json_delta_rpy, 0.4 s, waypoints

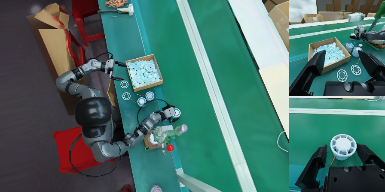R 431 16 26, 88 13 -45, 14 -99 0, 72. L 163 286 175, 91 -33 -26, -34 -94 0, 80. Camera 188 -177 1196, 6 28 -96, 98 -20 0

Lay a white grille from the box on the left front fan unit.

{"right": {"position": {"x": -27.4, "y": -4.7, "z": 17.7}, "rotation": {"roll": -0.2, "pitch": -0.1, "yaw": -0.1}, "grip": 0.91}, "left": {"position": {"x": -12.0, "y": -4.3, "z": -66.0}, "rotation": {"roll": 5.1, "pitch": 13.3, "yaw": 1.0}, "grip": 0.79}}
